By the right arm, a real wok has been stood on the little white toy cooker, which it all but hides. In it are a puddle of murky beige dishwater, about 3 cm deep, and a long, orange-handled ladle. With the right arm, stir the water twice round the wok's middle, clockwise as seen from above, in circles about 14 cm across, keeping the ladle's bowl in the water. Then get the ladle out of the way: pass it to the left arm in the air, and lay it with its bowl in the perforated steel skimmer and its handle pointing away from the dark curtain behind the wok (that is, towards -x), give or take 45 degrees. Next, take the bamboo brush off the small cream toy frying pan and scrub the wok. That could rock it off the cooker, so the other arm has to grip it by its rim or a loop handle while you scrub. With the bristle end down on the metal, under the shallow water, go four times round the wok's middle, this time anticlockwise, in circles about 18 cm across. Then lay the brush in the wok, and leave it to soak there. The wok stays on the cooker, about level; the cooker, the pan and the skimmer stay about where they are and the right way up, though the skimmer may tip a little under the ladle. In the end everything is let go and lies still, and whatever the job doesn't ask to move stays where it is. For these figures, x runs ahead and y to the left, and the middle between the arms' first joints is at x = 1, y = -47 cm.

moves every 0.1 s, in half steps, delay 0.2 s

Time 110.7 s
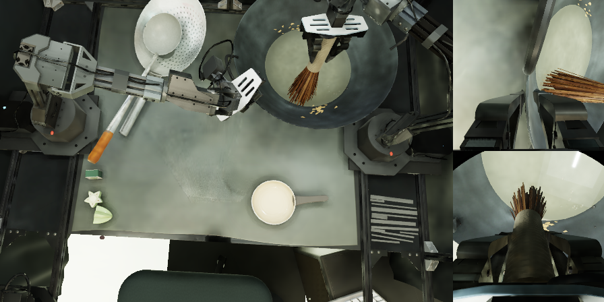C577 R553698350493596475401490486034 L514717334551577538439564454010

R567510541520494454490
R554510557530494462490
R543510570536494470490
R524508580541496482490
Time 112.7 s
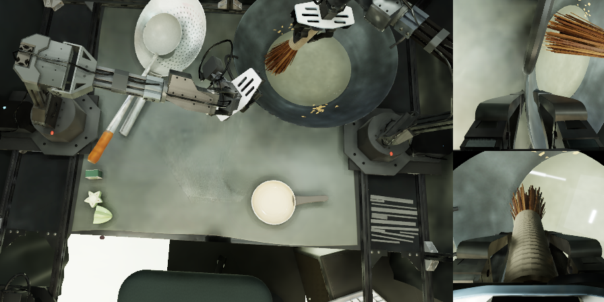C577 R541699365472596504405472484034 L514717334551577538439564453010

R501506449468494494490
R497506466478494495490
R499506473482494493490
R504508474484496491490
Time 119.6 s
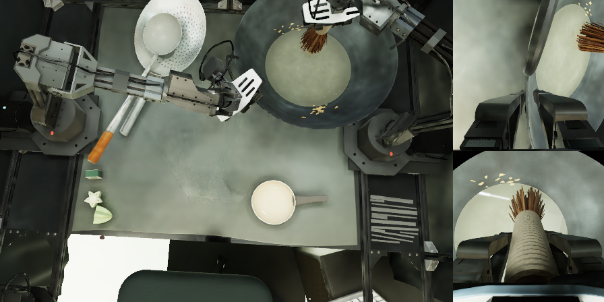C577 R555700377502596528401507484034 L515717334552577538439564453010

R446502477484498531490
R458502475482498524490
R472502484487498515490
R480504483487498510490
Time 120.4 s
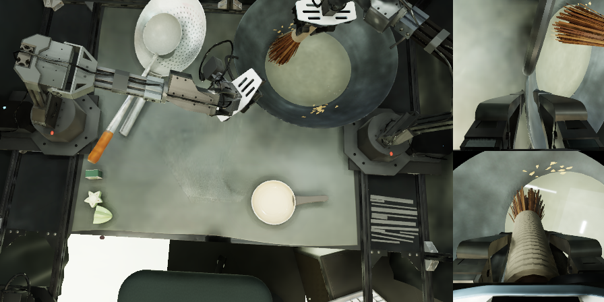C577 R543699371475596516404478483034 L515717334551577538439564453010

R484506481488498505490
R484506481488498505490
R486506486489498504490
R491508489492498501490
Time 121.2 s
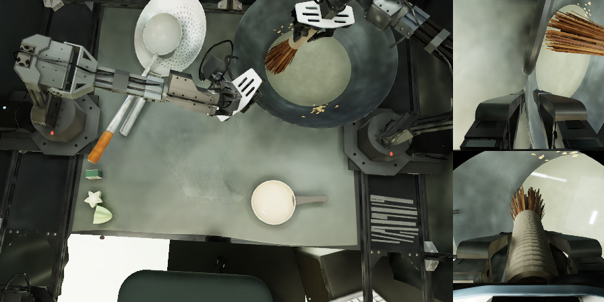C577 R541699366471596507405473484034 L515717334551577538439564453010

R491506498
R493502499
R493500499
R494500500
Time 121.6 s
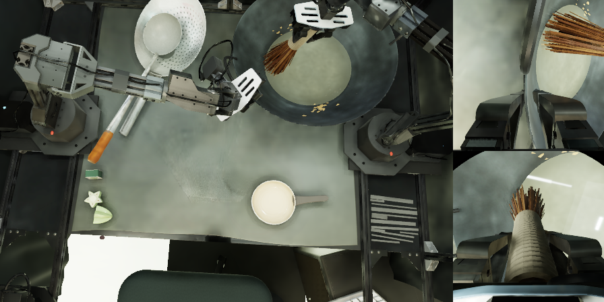C577 R540700366472596506405473484034 L514717334551577538439564453009

R494498500
R496498499
R494496500
R496498499
R496498499
R494496500
R496498499
R496498499
R498498472486498501490
R500496445469496500490
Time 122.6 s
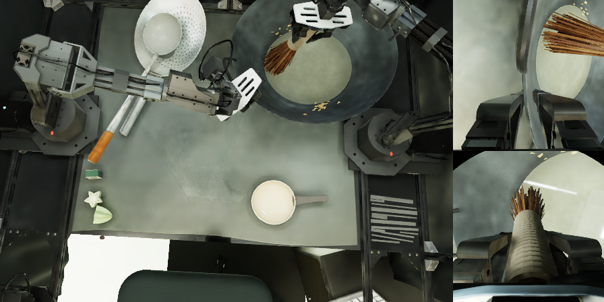C577 R540700366472596505405473484034 L514717334551577538439564453008

R513496429460494492490
R525498424458492485490
R546502434464492472490
R560506438466492463490
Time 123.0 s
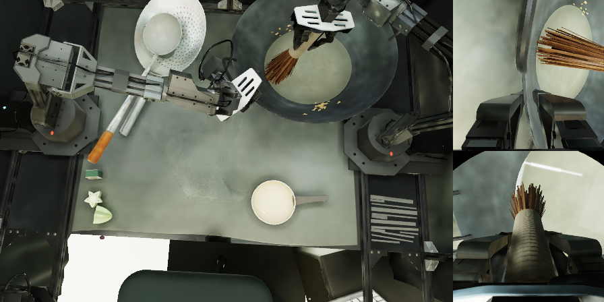C577 R541699359473596490405472487034 L514717334551577538439564453008

R571510453475492455490
R584512466483490449490
R587514487496490446490
R590514505504492446490
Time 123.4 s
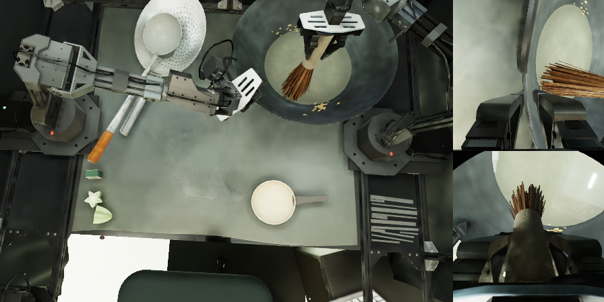C577 R550697352489596476402485487034 L515717334551577538438564454009

R579508530519494453490
R574506549528494458490 L500504497
R557506566537496466490
R545504577542496475490
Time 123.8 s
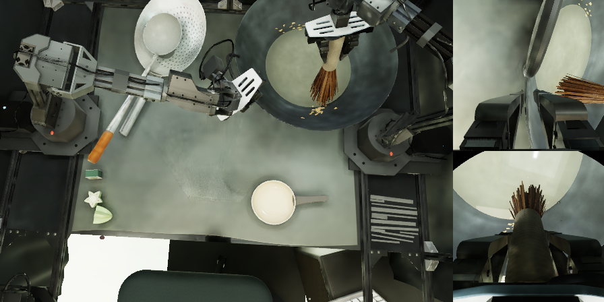C577 R562699353515597480402511482034 L515717334552577539438564455010

R524504586547498488490
R510502587549498497490
R491502582546498510490
R476502574541498519490
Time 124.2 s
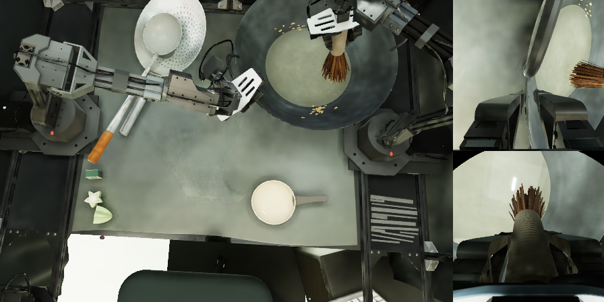C577 R565700364525597502405525483034 L515717334552577538439564453010

R457500560534498528490
R449498548528498535490
R467500501531500526490
R491502458535502517490
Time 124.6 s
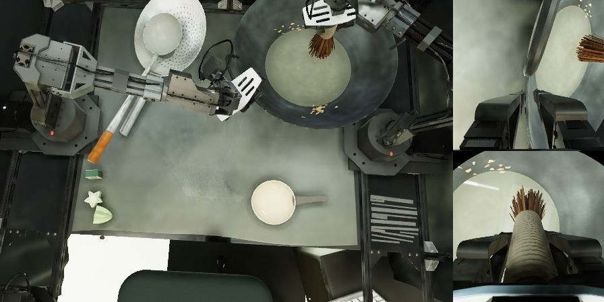C577 R559700375511597523402515484034 L515717334551577538440564453010

R499500455528500508490
R504500449530500505490 L501502496
R513506445535504506490
R509502458529500503490
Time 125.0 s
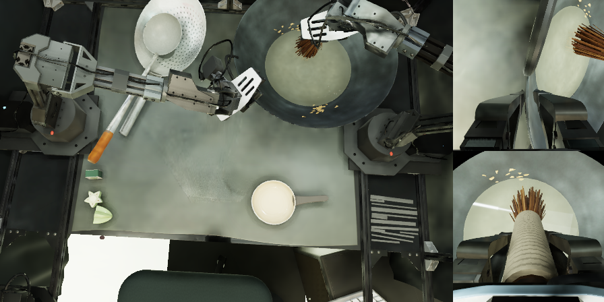C577 R554701369501593537401506486034 L515717334551577538440564453010

R506508455531498503490
R510516451536504504490
R508512460530500502490
R504516459531498500490
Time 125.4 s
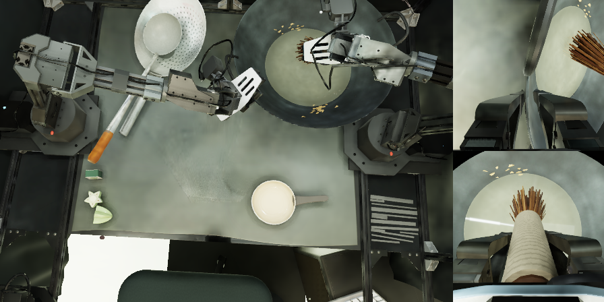C577 R555703359499585552400504491034 L514717334551577538439564453010

R508522457537504503490
R505518463530500502490
R501520462533498502490
R504528461537504503490
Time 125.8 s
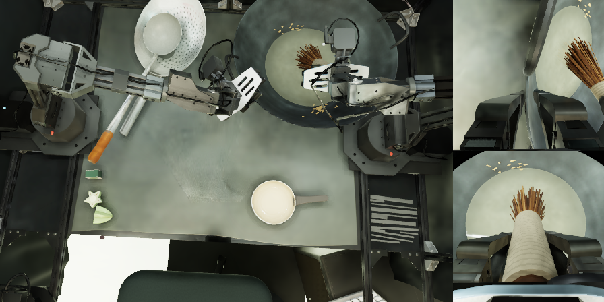C577 R555707348496576565400502492034 L514717334551577538439564453010

R502522467531500500490
R501520472528498501490
R502524476527502502490
R502524476526500501490
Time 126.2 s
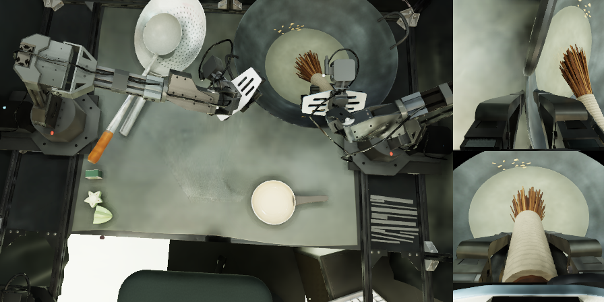C577 R555711340495565576400500494034 L514717334551577538439564453010

R500518482523500498490
R502506491516500500521 L498502499500500500531
R503498497511500499521 L500500500500500500531
R505496504506500500518 L500502497500500500524
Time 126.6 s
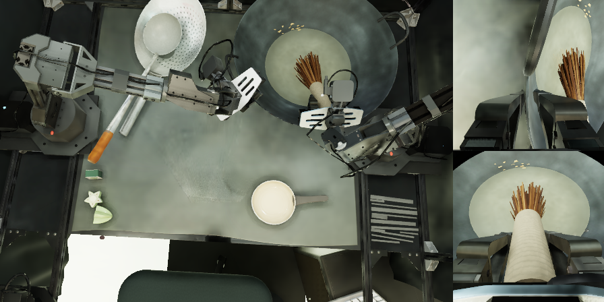C577 R555715335496557582400500495034 L515717334551577539439564453013

R503496505 L499502492500502500506
R502478504 L493492484
R503458500506500500500 L484482479
R500430494506500502500 L474464472
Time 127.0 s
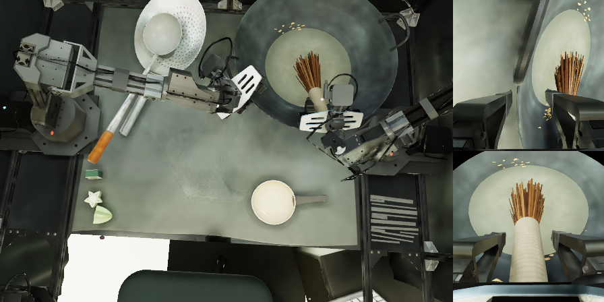C577 R556715334496556583400501495053 L515717336551576539440565452039

R498414490505500504500 L466456466
R498406487 L460452464
R498404487505502504500 L459452462
R498434493505502504500 L469474474
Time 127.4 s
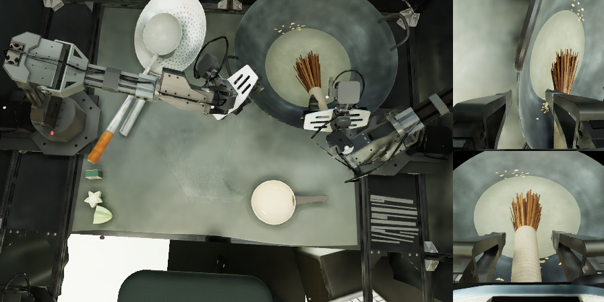C577 R556707332496555583400502494053 L512711333552576539441565452039

R497464500505502504500 L482490484
R496484505505502504500 L489504491
R496488505 L492508491
R498490506 L491506492
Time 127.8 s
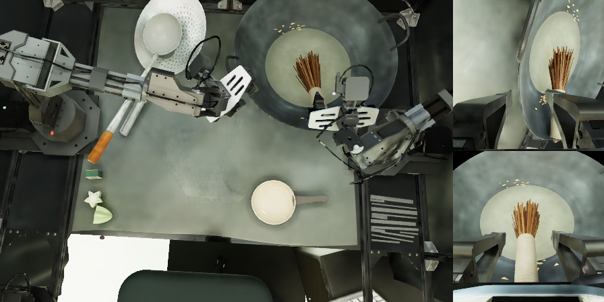C577 R556696330496555583400502494053 L508705330552576539441565452039

R498488506 L494502492
R498490506 L497502495
R497496503
hold
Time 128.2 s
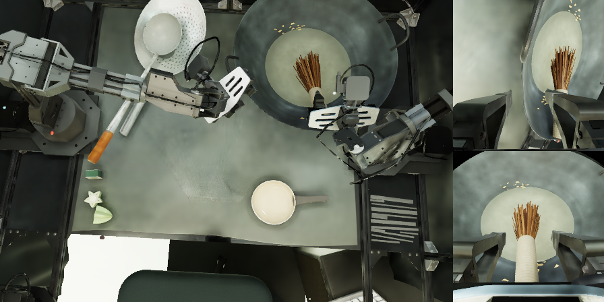C577 R556695330496554584400501495053 L507705329552576539440565453039

hold
hold
hold
hold
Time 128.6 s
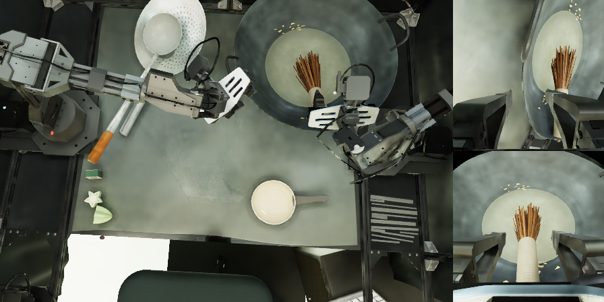C577 R556695330496554584400500494053 L507705329552576539440565453039

hold
hold
hold
hold
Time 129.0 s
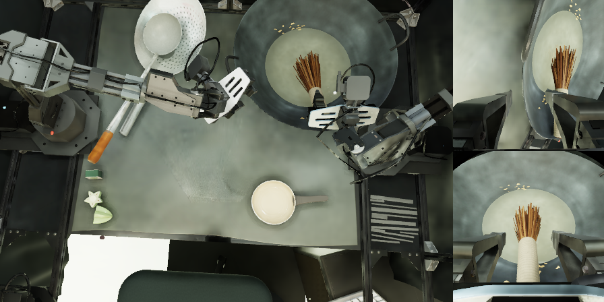C577 R556695330496554584400500495053 L507705329552576539440565453039

hold
hold
hold
hold
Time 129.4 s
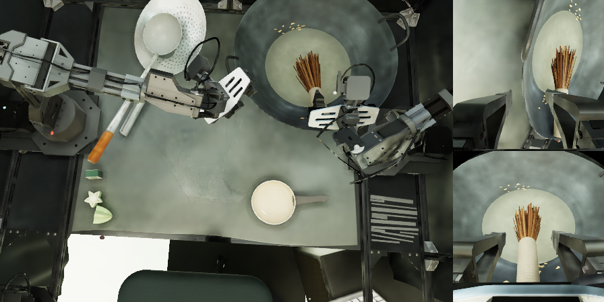C577 R556695330496554584400500495053 L507705329552576539440565453039

done
